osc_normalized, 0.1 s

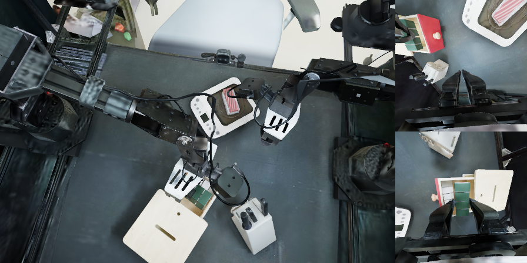R 136 -24 122, 38 11 -92, 86 -41 31, 37. L -6 139 147, 34 -14 -93, -86 37 -37, 0. Camera 178 -6 745, -29 -4 -96, -16 99 0

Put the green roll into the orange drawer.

[0.005, -0.002, -0.022, 0.000, 0.000, 0.000, 0.21, 0.000, 0.000, 0.000, 0.000, 0.000, 0.000, 1.00]
